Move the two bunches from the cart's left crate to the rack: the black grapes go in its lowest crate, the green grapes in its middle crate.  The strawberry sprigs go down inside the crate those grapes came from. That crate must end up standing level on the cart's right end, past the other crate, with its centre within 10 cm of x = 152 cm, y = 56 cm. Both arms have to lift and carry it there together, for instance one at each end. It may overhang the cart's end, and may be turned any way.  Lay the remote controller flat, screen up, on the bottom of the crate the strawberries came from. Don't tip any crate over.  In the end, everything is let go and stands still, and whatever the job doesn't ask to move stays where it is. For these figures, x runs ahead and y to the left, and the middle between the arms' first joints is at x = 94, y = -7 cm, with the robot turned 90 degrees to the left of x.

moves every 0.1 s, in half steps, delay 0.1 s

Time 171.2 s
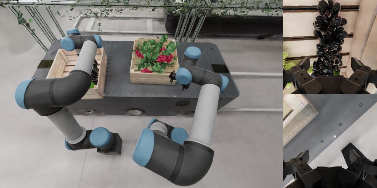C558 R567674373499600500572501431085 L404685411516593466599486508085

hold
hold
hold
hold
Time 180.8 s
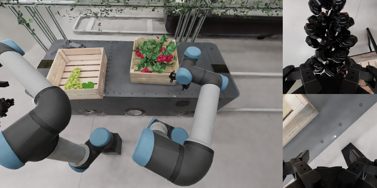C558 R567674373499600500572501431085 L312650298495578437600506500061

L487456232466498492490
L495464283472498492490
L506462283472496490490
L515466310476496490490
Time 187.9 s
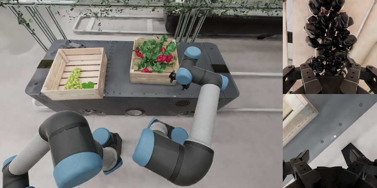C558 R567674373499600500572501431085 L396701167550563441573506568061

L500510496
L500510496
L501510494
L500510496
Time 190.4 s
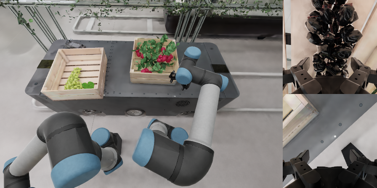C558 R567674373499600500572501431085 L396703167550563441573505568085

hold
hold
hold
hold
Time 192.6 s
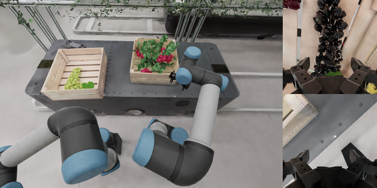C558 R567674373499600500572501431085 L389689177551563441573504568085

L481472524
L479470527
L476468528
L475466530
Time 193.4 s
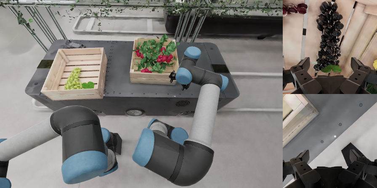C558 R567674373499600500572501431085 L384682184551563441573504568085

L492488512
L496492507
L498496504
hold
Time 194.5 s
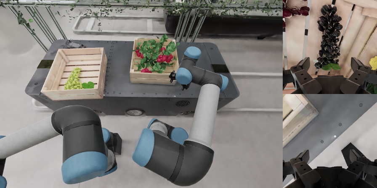C558 R567674373499600500572501431085 L381680187549564441574506567085

L337490645516520540500
L302484700522526549500
L338486671520520540500
L325478716527526543500
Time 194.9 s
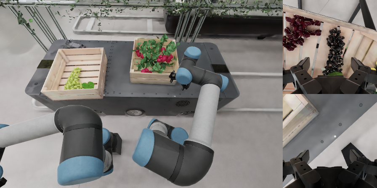C558 R567674373499600500572501431085 L361679204532575442577514562085

L374482665522518532500
L360474723532524539500
L396478676526520529500
L382466745536526534500
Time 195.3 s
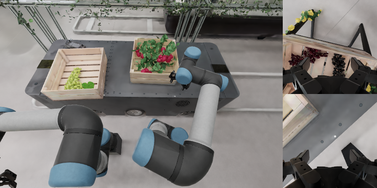C558 R567674373499600500572501431085 L344677227515584449580520556085

L412472696529522526500
L408456770541530530500
L435464714533524524500
L440446786545532526500
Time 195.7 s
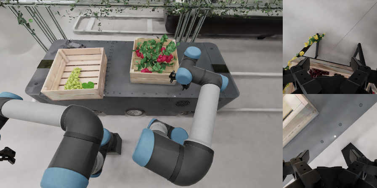C558 R567674373499600500572501431085 L333673255500592460583522551085

L460458725537524519500
L478438795548532520500
L490450729538526513500
L516430792550534512500
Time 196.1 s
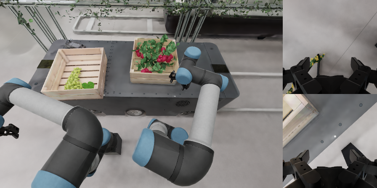C558 R567674373499600500572501431085 L328667286488597478587522545085

L521444725540528509500
L553424777550536508500
L548440712538528504500
L583420754546534501500
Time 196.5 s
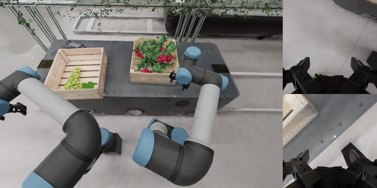C558 R567674373499600500572501431085 L331659316482598498591517537085

L570436691537526499500
L605418723545534496500
L636406734548540491500
L615422688539532493500
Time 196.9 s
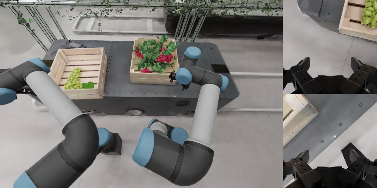C558 R567674373499600500572501431085 L341650342484597517596511527085

L634416684539534491500
L638418664535534489500
L634424641533532488500
L612438610526526489500
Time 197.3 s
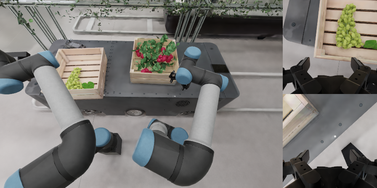C558 R567674373499600500572501431085 L358640365491593535599504514085

L578456572517518493500
L546474542511510497500
L522486523505506498500
L510494512
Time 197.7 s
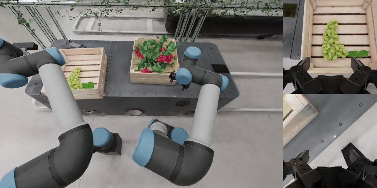C558 R567674373499600500572501431085 L367635373497591542600500507085

L503498506
hold
hold
hold
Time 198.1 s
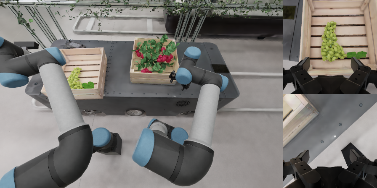C558 R567674373499600500572501431085 L367634374497591542600500506085

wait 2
L494514511
L488546537
L480594573
L476648607
L478696630
L484726636
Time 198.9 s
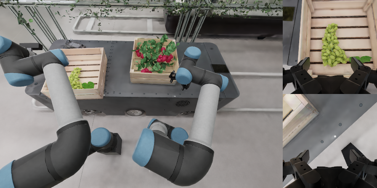C558 R567674373499600500572501431085 L365646383497590543600500506085

L492684604
L501684590
L508666572
L510640555
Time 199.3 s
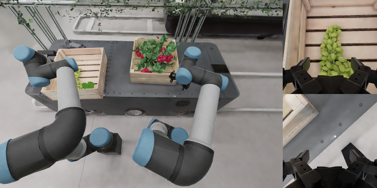C558 R567674373499600500572501431085 L364669397497590543600500506085

L508602536
L506566519
L503538506
L502522501
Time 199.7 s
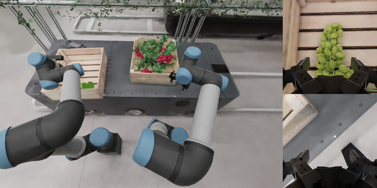C558 R567674373499600500572501431085 L365680402497590543600500506085

L501512498
L502504496
hold
L499496497
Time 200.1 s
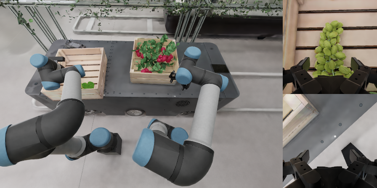C558 R567674373499600500572501431085 L365682402497591542600500506085

L499494497
L498494499
L498492499
L500492500
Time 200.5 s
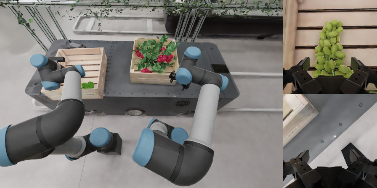C558 R567674373499600500572501431085 L365682401498591542600500506085

L499494502
L499494502
hold
hold
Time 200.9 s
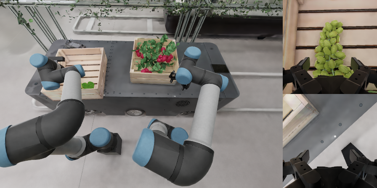C558 R567674373499600500572501431085 L365681401497591542600500506085

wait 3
L501514503500498500500
L501524503500496500500
L502534505500494500500
L502542505498492499500
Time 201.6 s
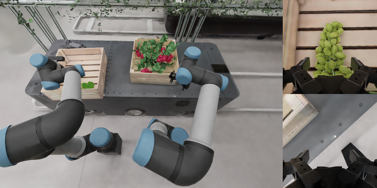C558 R567674373499600500572501431085 L365682402497590543600500507085

L502544505498492499500
L504544505498492499500
L503540504498494499500
L503538504
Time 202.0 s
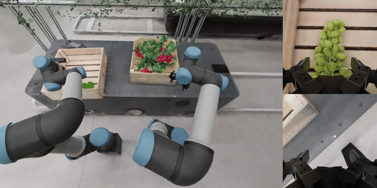C558 R567674373499600500572501431085 L365686402496590543599500510085

L503534504
L503534504
L503532504
L504530502
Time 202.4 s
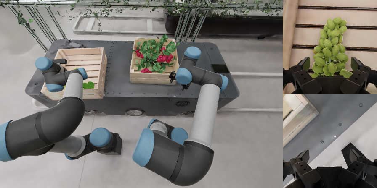C558 R567674373499600500572501431085 L365689403495590543599500511085

L504528502
L504526502
L504524502
L504522502
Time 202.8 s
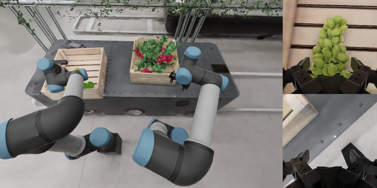C558 R567674373499600500572501431085 L365691403495590543599500511085

L504522502
L502520501
L502520501498498499500
L502520501
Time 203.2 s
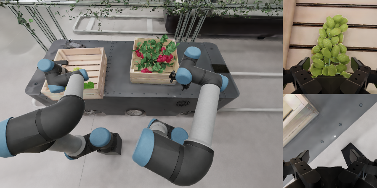C558 R567674373499600500572501431085 L365692404495590543599500511085

L502518501
L503518499
L503518499
L504518500
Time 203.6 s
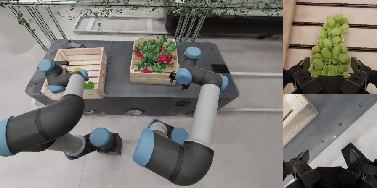C558 R567674373499600500572501431085 L365693404495590543599500512085

L504518500
L504518500
L502518501
L502518501
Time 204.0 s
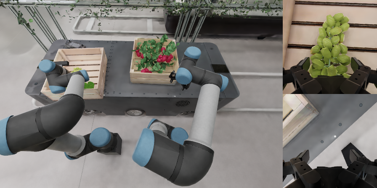C558 R567674373499600500572501431085 L365694404495590543599499512085

L503516499
L503514499
L503512499
L503512499
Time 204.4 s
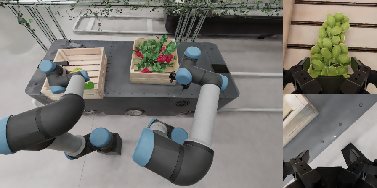C558 R567674373499600500572501431085 L365695404495590543599499512085

L503510499
L503510499
L503506499
L501504498
hold
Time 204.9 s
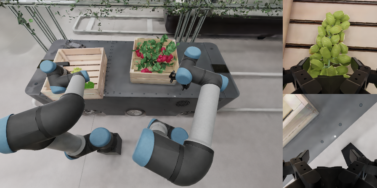C558 R567674373499600500572501431085 L365696404495591542599499512085

hold
hold
L500498500500500500460
L500498500500500500460
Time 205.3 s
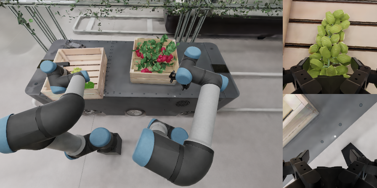C558 R567674373499600500572501431085 L365697404495591542599499512085

L500498500500500500460
hold
L500498500500500500460
L502496496500500500460
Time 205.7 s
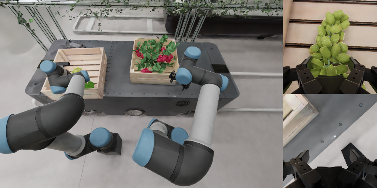C558 R567674373499600500572501431085 L365696404495591542599499512072

L502496496500500500460
L502496496500500500460
L501498498
L501498498
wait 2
L500486500
L500474500
L500462500
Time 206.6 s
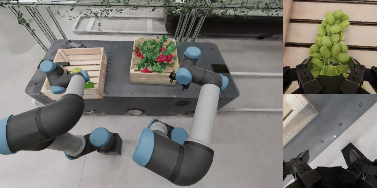C558 R567674373499600500572501431085 L365696404495591542599499512072

L499454502
L499448502
L498446504
L498444504
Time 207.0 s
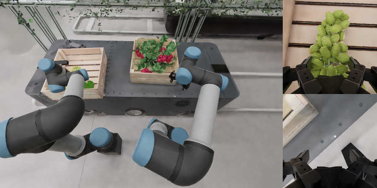C558 R567674373499600500572501431085 L366691403495591541599499512072

L498456504
L498454504
L498454504
L498450504
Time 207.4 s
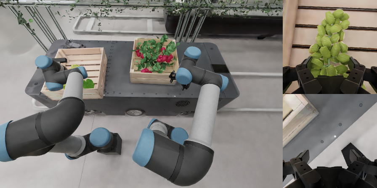C558 R567674373499600500572501431085 L366686403496591541599499512072

L498448504
L498446504
L498444504
L498444504
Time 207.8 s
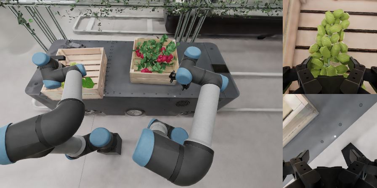C558 R567674373499600500572501431085 L366680403496591541599499512072

L498454504
L498454504
L498454504
L498450504
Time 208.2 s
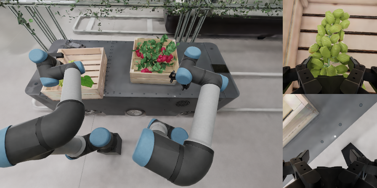C558 R567674373499600500572501431085 L366675403496591541599499512072

L498448504
L498446504
L498444504
L498444504
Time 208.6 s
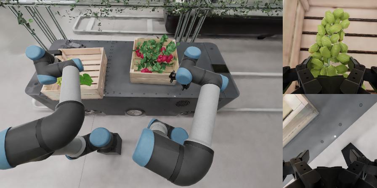C558 R567674373499600500572501431085 L365670403496591541599499512072

L498454504
L498454504
L498454504
L498450504
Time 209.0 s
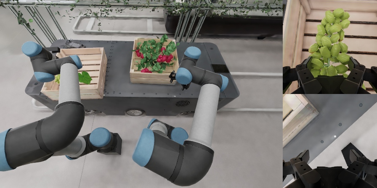C558 R567674373499600500572501431085 L365665403496591541599499512072

L498446504
L498444504
L498444504
L498444504
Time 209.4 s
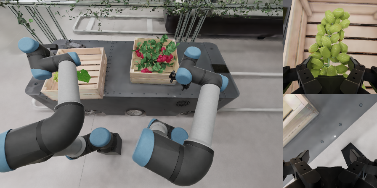C558 R567674373499600500572501431085 L365659403496591541599499512072

L498454504
L498466504
L499478502
L499486502
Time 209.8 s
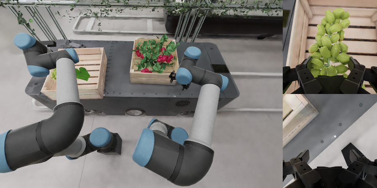C558 R567674373499600500572501431085 L365655404496591541599499512072

L499490502
L499492502
L499494502
hold
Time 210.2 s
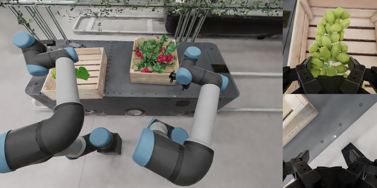C558 R567674373499600500572501431085 L365653404495591542599499512072

hold
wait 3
L498502499500498500490
L494502495498494499490
L486500488496488498490
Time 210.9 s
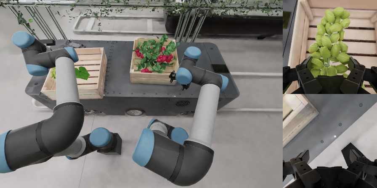C558 R567674373499600500572501431085 L365653404495591542599500513072

L475496478494480495490
L465492468490470493490
L455488456489460490490
L444486447486452488490
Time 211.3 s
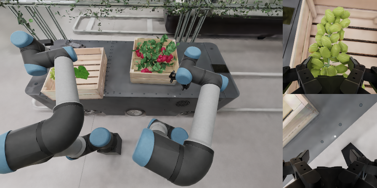C558 R567674373499600500572501431085 L362652401493592539598498522072

L435484435484442487490
L429480423482434486490
L422478410481426485490
L420474398479420485490
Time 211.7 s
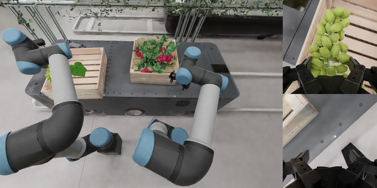C558 R567674373499600500572501431085 L355650393490594531589495545072

L418470384477412484490
L418464372476406485490
L420460359476400485490
L423456348475396487490
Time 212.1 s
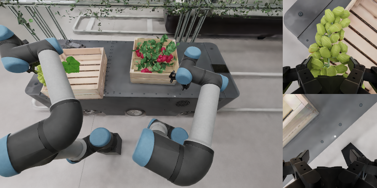C558 R567674373499600500572501431085 L344645377487598516563496578072

L428452334473392491490
L435446325472388492490
L442442315473384495490
L451438308471382499490
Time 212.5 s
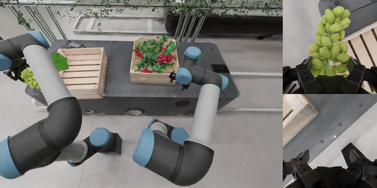C558 R567674373499600500572501431085 L337639359487599501527503596072

L461434300470382501490
L471430294469380504490
L482424290467382508490
L493422287466382509490
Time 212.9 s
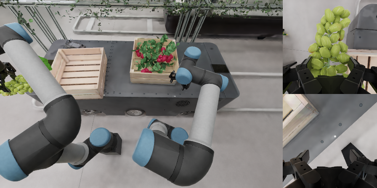C558 R567674373499600500572501431085 L332630332491598481472516595072

L505418286464384513490
L517416288463386515490
L529414292462388517490
L538412295460392520490
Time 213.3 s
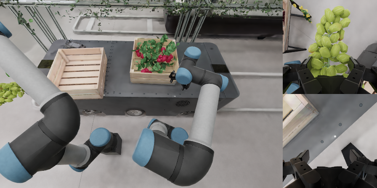C558 R567674373499600500572501431085 L333621310498594466435525572072

L547412299459396522490
L556412308459400522490
L563412317459406524490
L568414326459410524490
